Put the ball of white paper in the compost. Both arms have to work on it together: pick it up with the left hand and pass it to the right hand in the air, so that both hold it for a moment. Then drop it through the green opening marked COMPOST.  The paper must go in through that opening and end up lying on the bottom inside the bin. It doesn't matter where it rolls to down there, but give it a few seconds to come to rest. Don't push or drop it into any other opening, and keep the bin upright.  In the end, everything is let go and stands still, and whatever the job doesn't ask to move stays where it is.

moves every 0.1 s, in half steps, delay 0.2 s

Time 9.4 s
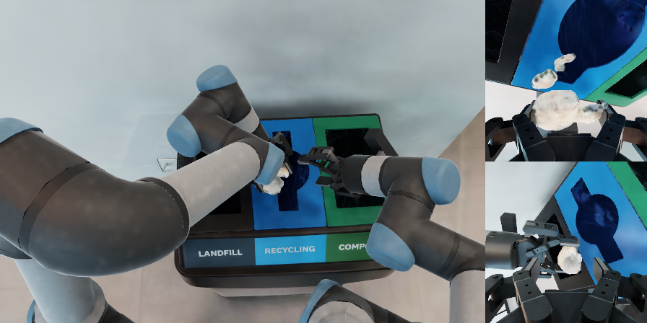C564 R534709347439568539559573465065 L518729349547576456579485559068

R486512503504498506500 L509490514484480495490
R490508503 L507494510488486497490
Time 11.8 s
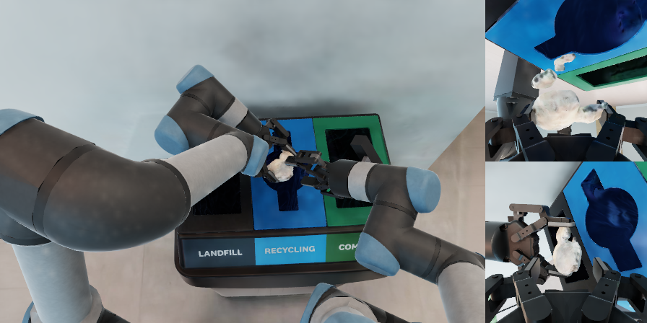C564 R527715349433562542554579469065 L523722354569557456554500584068

hold
hold
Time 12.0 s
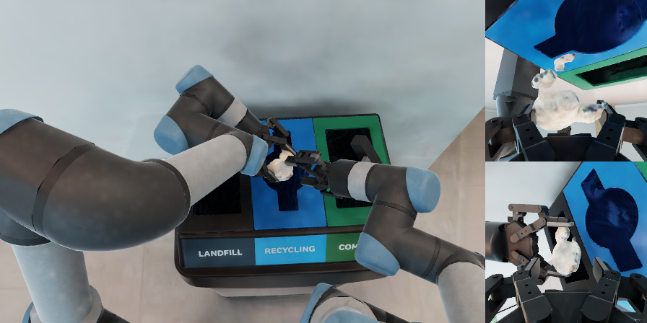C564 R527715349433562542554579469065 L523722354569557456553500585068

R498504500
R496508502
R490512507
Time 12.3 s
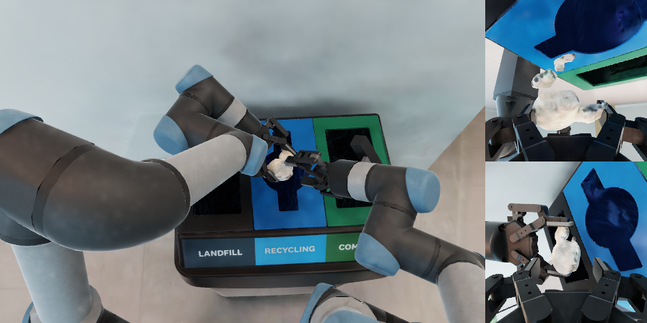C564 R527715349433562542554579469065 L523722354569557456553500585068

R486516509
R485518511
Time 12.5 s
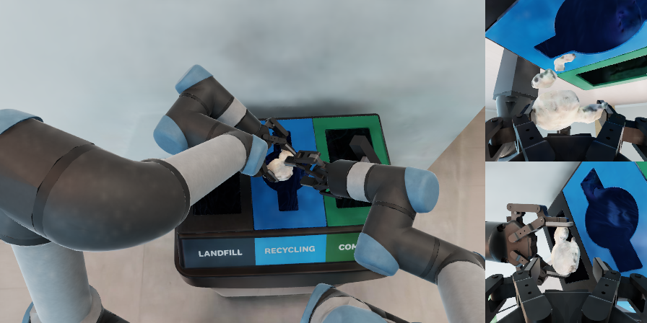C564 R527716350433562542554579469065 L523722354569557456553500585068

R485520511
R483520511
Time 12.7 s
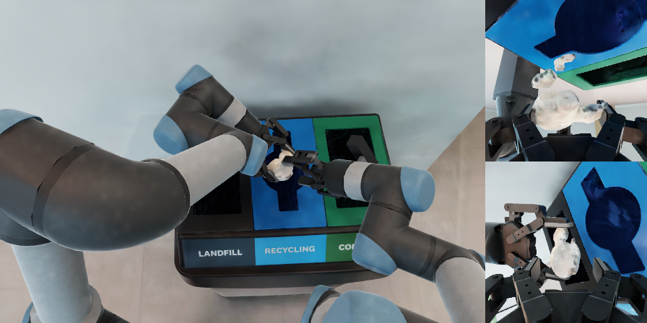C564 R525717351433562542554579469065 L523722354569557456553500585068

R481520511
R479520511
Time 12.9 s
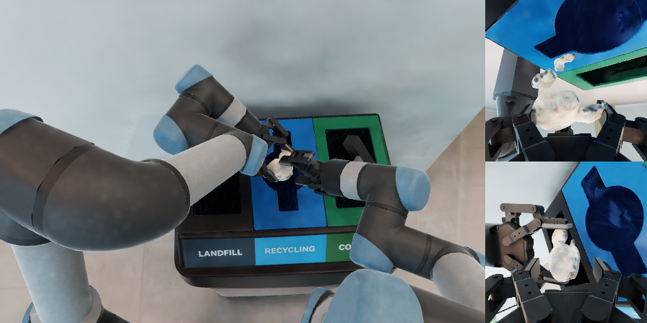C564 R524719352433562542554579469065 L523722354569557456553500585068

R479518513
R481518513
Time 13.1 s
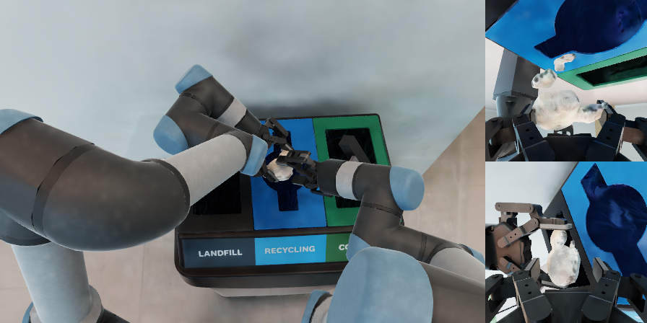C564 R522721353433562542554579469065 L523722354569557456553500585068

R483516515
R485514513
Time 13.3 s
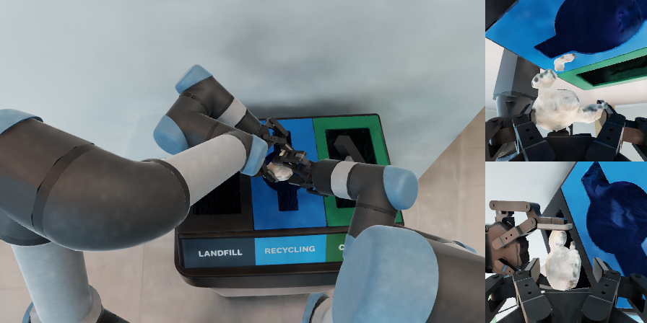C564 R520723354433562542554579469065 L523722354569557456553500585068

R487512511
R490508509
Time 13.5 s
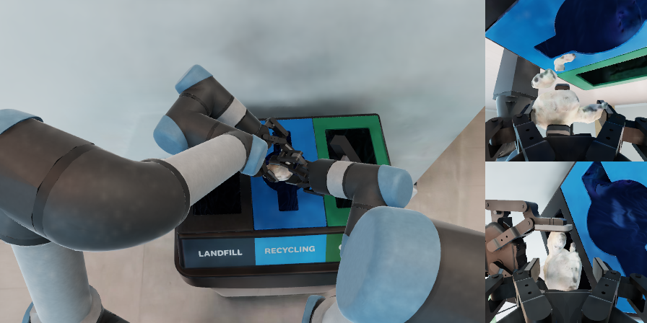C564 R518724355433562542554579469065 L523722354569557456553500585068

R492508508
R496504506
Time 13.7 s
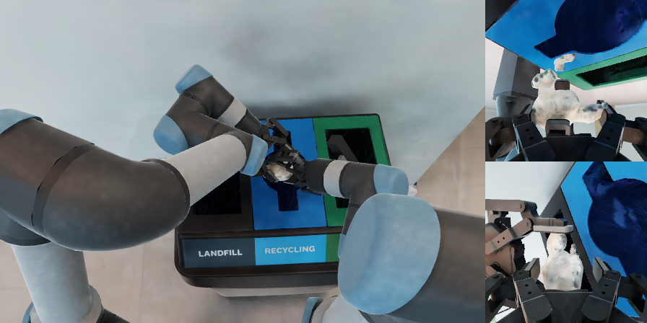C564 R517725355433562542554579469065 L523722354569557456553500585068

R498502504
R500500504502500500460
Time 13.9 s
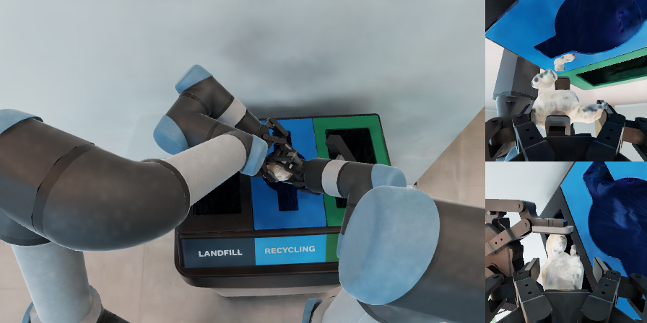C564 R517726356433562541554579469065 L523722354569557456553500585068

R500500504502500500460
R500500502500500500460
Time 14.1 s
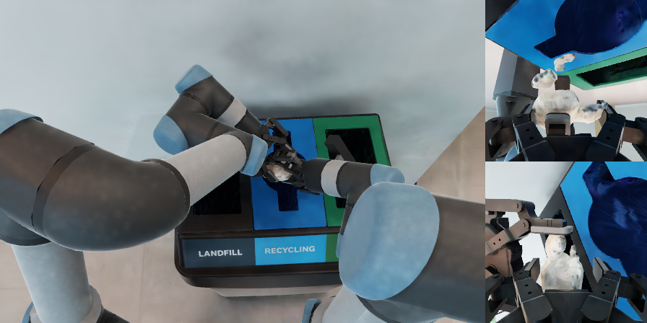C564 R517726356433562542554579469056 L523722354569557456553500585068

R500498500500500500460
R500500500500500500460
